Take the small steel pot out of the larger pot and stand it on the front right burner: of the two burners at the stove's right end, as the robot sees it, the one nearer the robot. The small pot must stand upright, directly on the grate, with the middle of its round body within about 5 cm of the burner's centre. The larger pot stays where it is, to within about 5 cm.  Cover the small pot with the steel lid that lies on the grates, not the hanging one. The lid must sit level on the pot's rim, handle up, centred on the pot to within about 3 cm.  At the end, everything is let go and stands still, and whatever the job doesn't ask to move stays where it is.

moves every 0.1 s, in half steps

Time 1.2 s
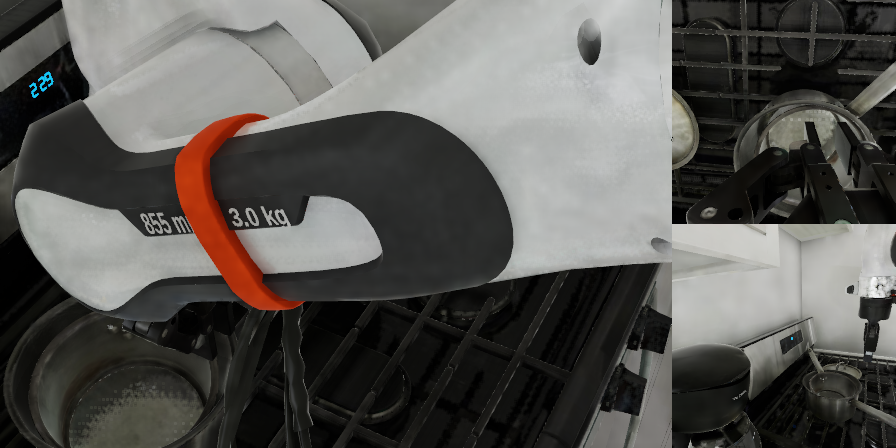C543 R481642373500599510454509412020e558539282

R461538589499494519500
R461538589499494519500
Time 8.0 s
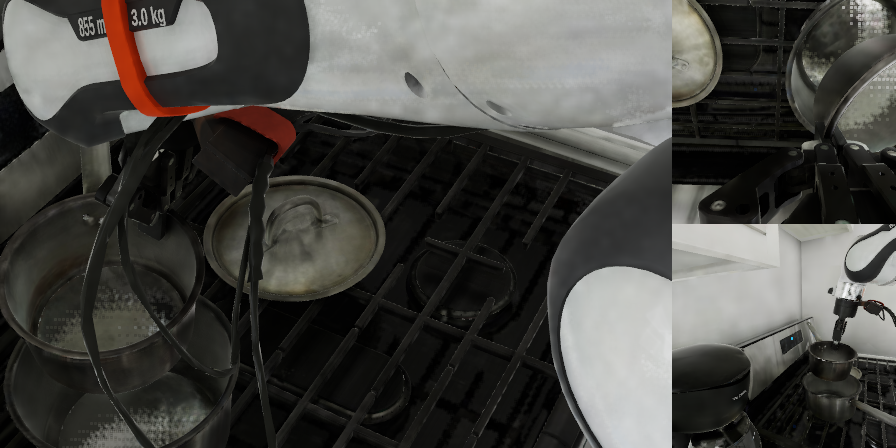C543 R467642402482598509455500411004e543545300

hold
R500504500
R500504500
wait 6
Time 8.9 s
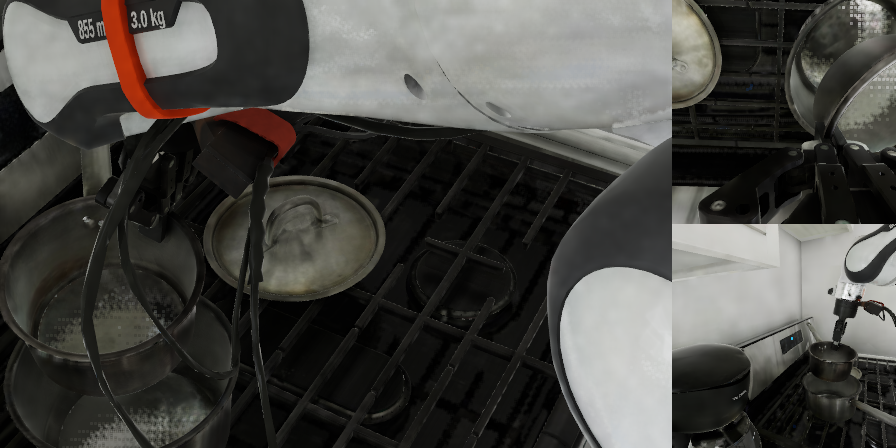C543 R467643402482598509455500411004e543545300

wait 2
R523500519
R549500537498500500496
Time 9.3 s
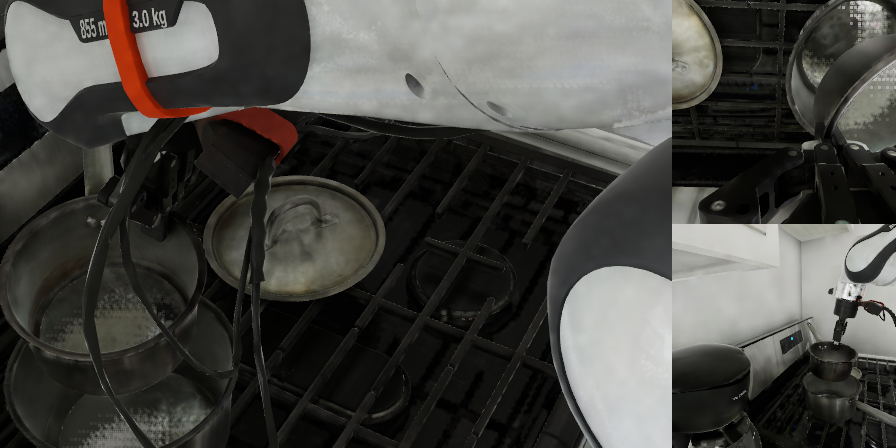C543 R468643402482598509454500411004e543545300

R569500552496498499496
R581500560494498500496
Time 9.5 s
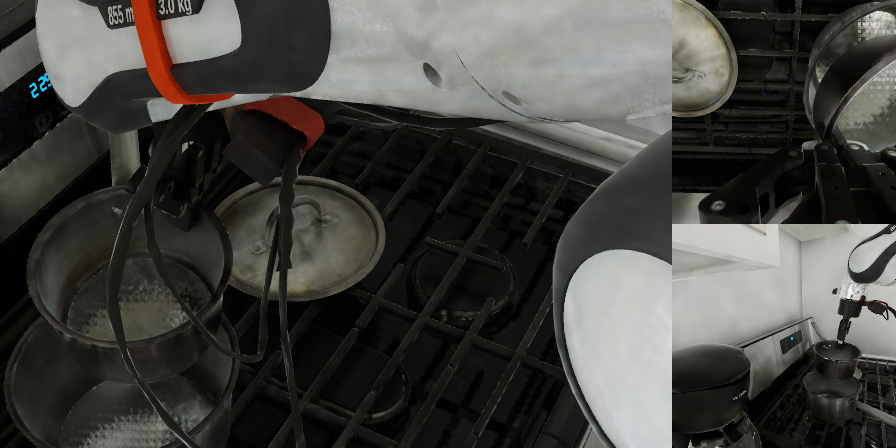C543 R474643406483598509453500412004e544545301

R580500562492496500496
R572498562492496502496
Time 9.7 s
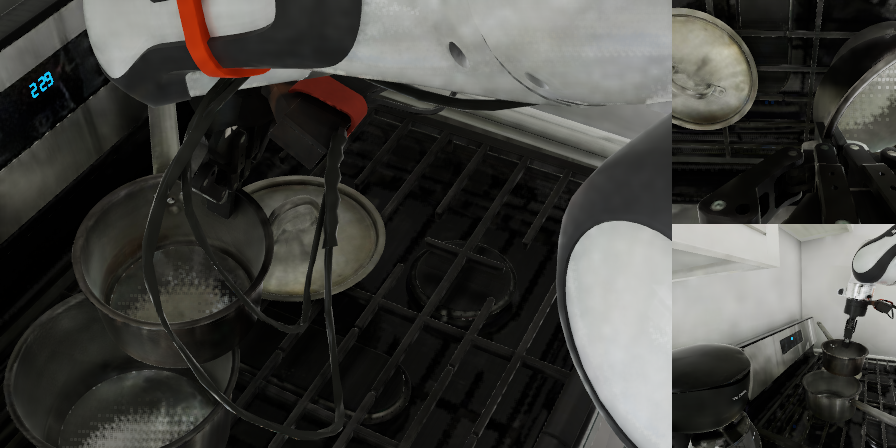C543 R482643410484598508453500412004e545545302

R567496561492496502496
R563496562492496502496
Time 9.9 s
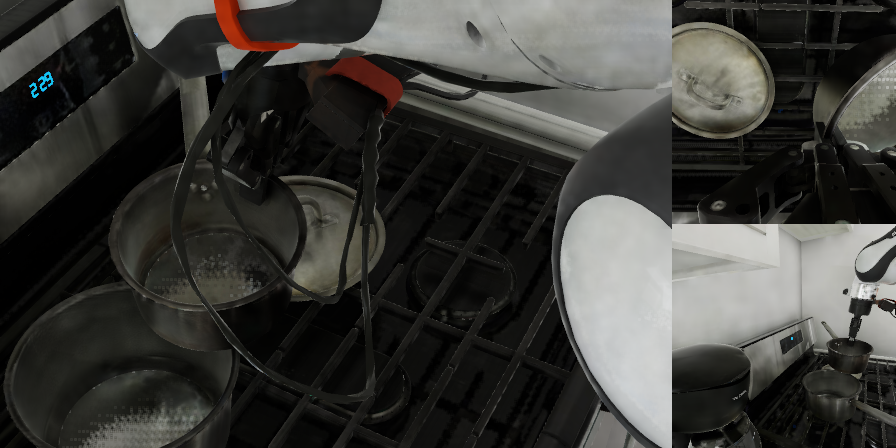C543 R488643414485599507453499412004e545546304

R564496564492496502496
R564498564490494502496
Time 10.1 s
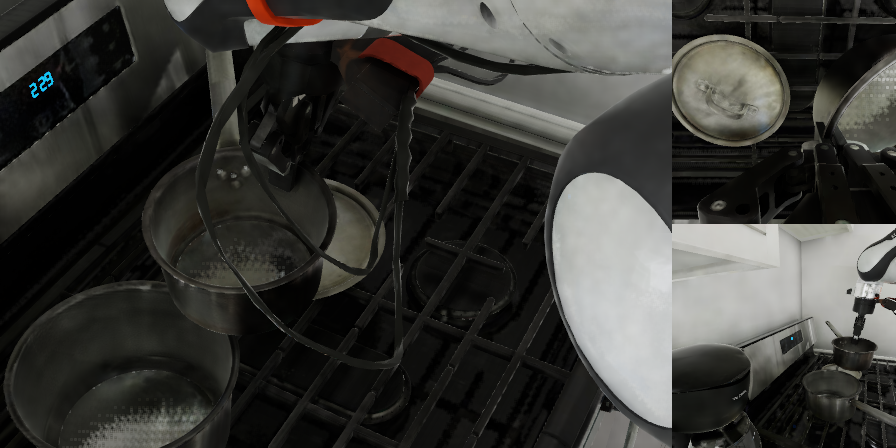C543 R494643418486599506453498412004e545547306

R566500566490494502496
R566502566490494502496
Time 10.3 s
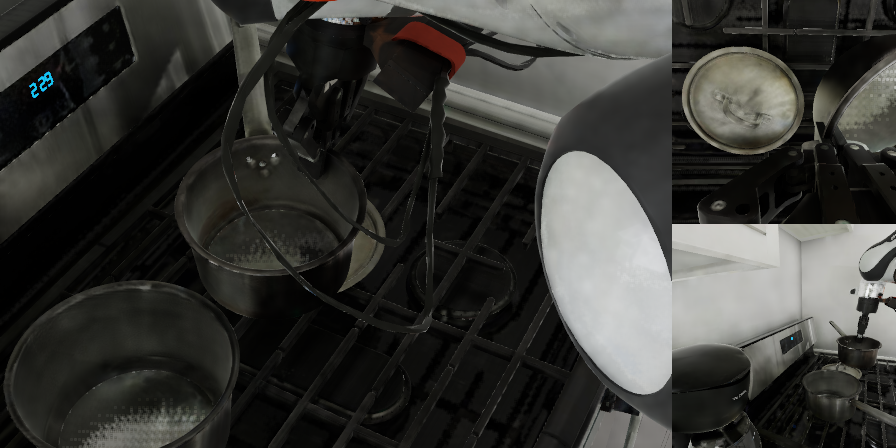C543 R500643422486599504453497412004e545548309

R565506568492496502496
R565510568492496502496
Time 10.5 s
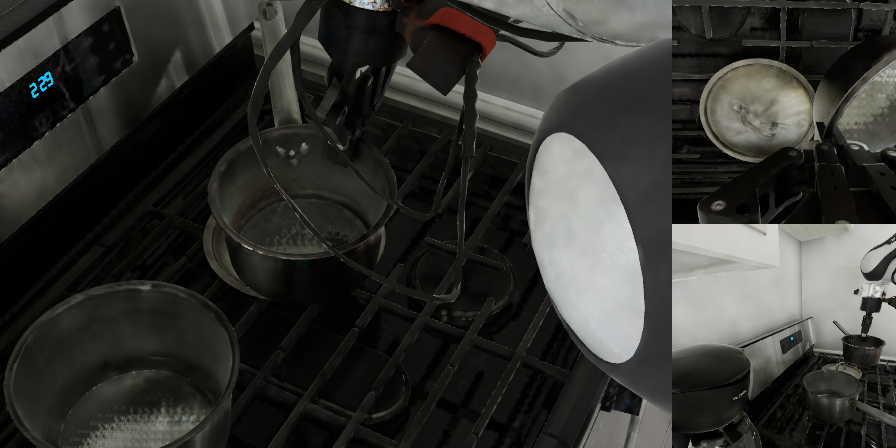C543 R506644427487599503453496412004e545550312

R564512566490496502496
R564518566491496504496
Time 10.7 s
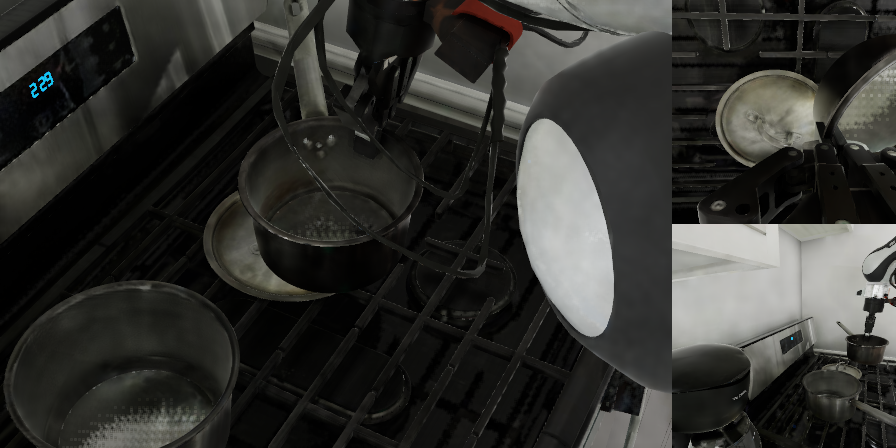C543 R511644430487599502452496412004e545551314

R565522568493496504496
R565526568493494504496
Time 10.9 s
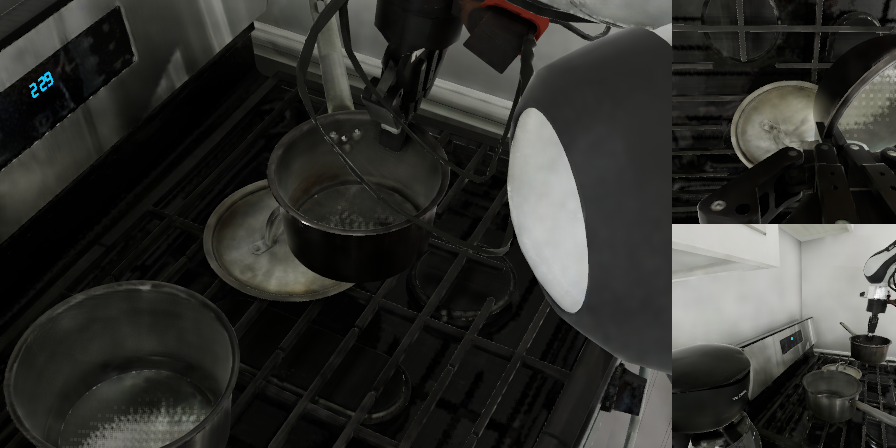C543 R518646435488599501452495412004e546554319

R563532567493494504496
R560536565495494503496
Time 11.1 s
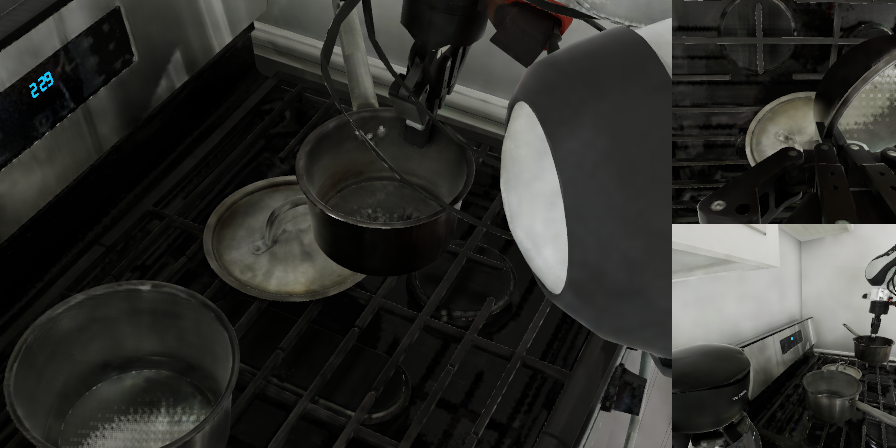C543 R524649439488599499452494412004e546556323

R560540565495496505496
R560544565495496505496
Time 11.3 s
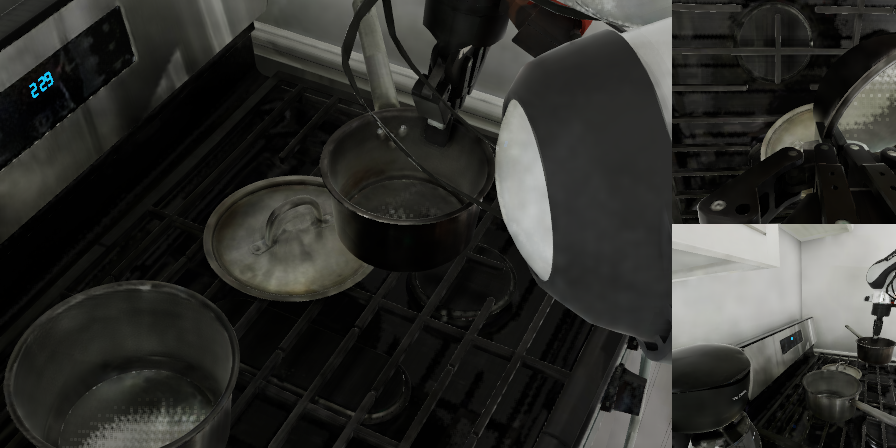C543 R529652443489599499452494412004e546559327

R562548563493496506496
R562550563495496505496
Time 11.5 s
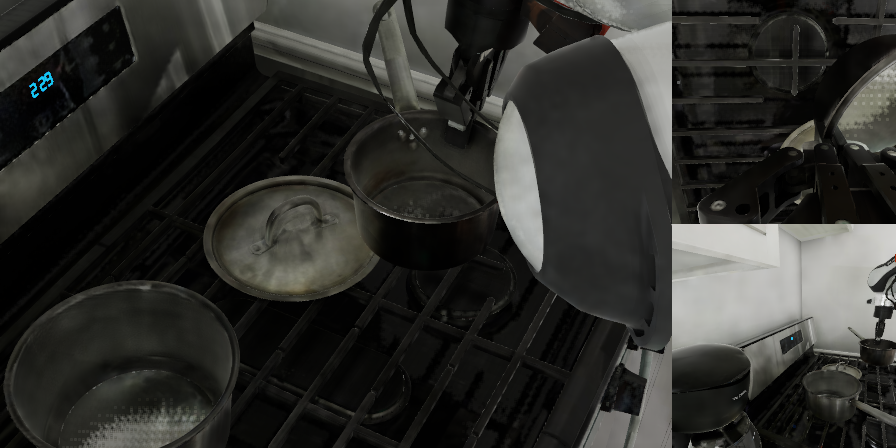C543 R533654446489599498452493412004e547562329

R559554561495494505496
R557556562495494505496
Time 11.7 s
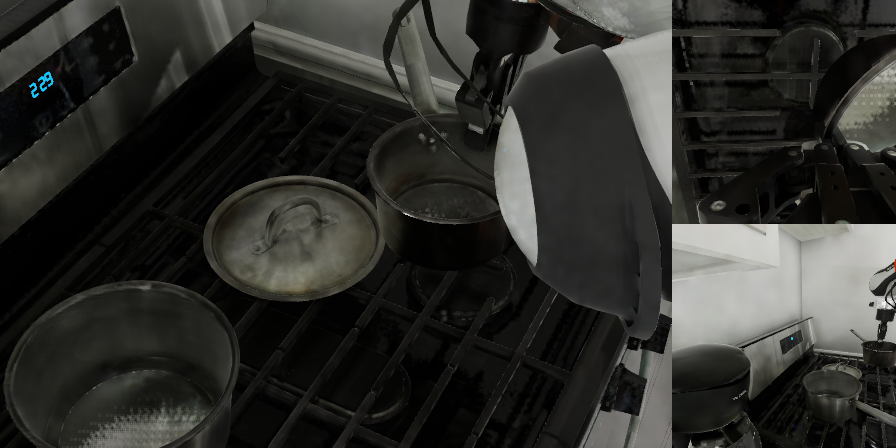C543 R539659450490599498452493412004e548566334

R554554558495496505496
R535540547496496507496
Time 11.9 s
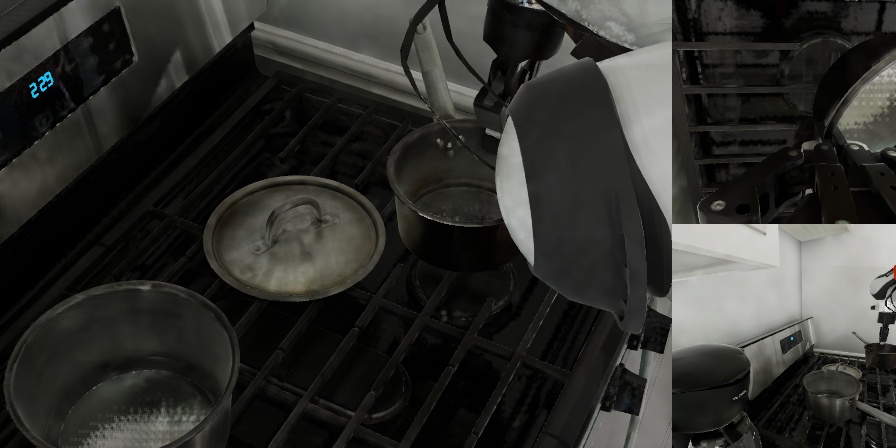C543 R544663454490599497452493413004e549570338

R519544534496496507496
R506544525496496509496
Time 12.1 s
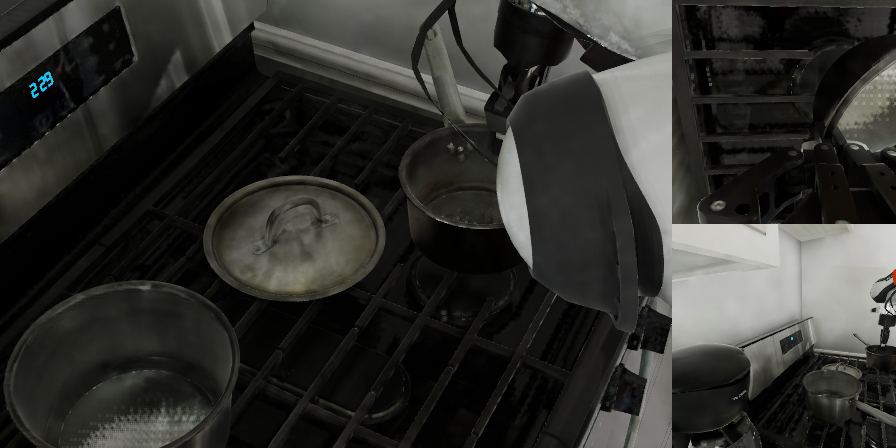C543 R546666456491599496452492413004e550573341

R499546519498496509496
R498542515498496509496
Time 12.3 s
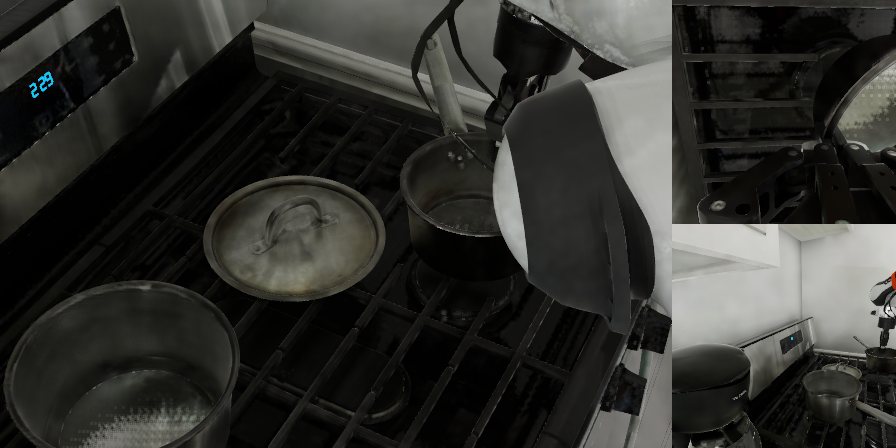C543 R547670456491599495452491413004e550575342

R498534515500496508496
R498528517500496508496
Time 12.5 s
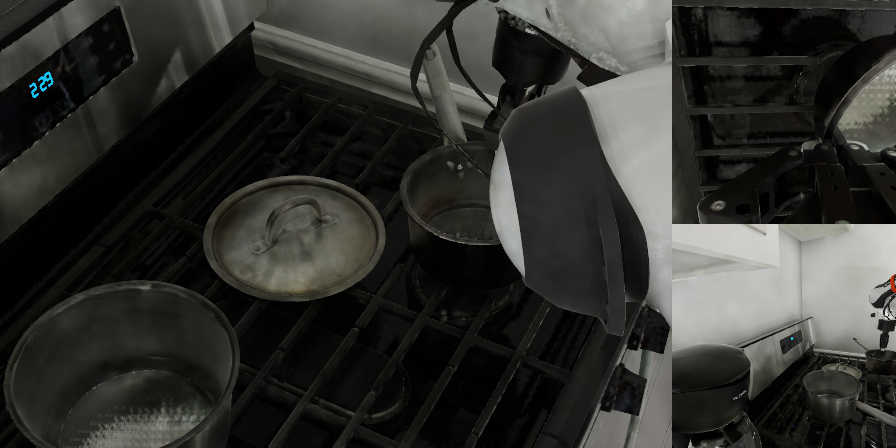C543 R547672456491599494452491413004e550577343

R498524515502496510496
R498522515502496510496
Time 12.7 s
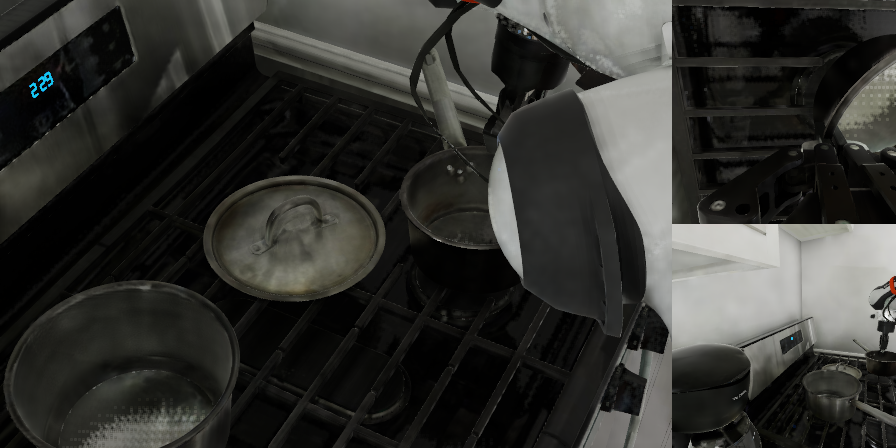C543 R547674456491599494453491412004e550578343

R497522513502496510496
R497522511502498510496
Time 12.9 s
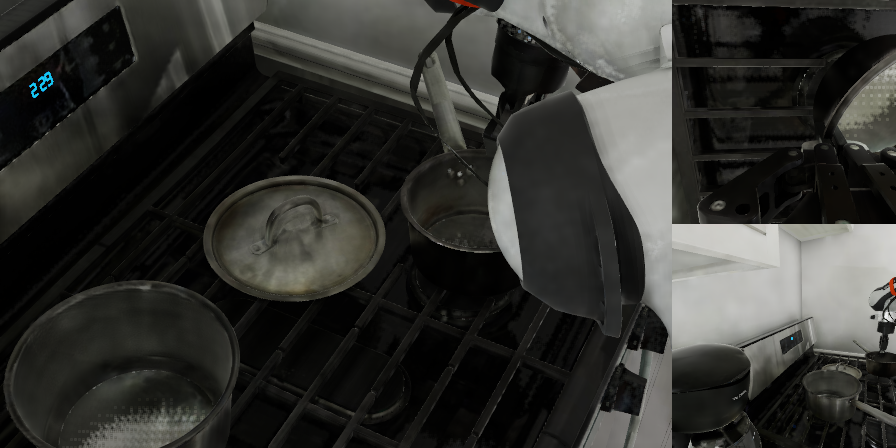C543 R547675456491599495453491412004e550578344

R495524512501498510496
R497520511501498510532
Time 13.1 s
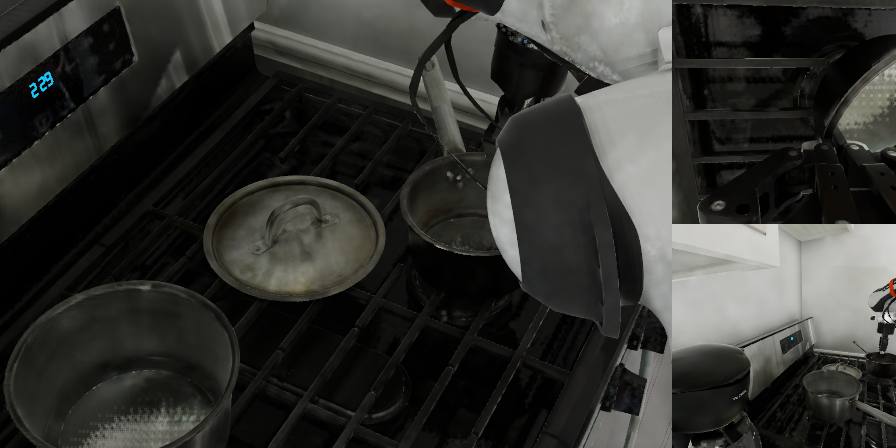C543 R547676456491599495453491412005e550579344

R496514509500498508532
R497510511502498508530
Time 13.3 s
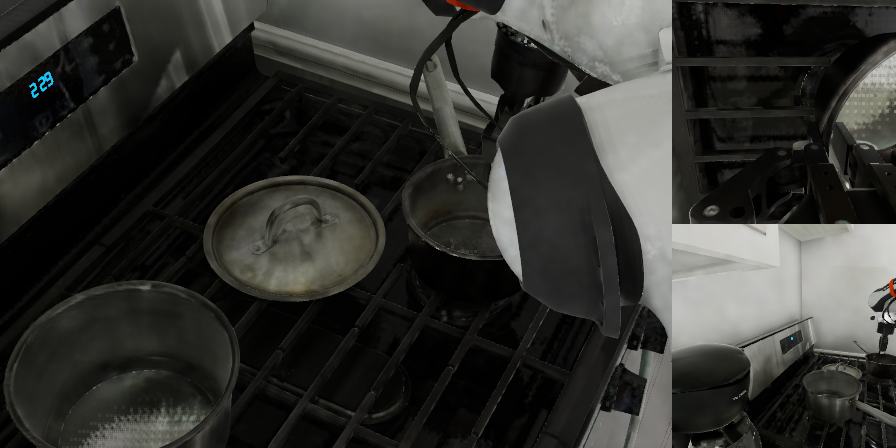C543 R547676457490599495453491412020e550579344

R498514507500496508520
R499518502500498508511
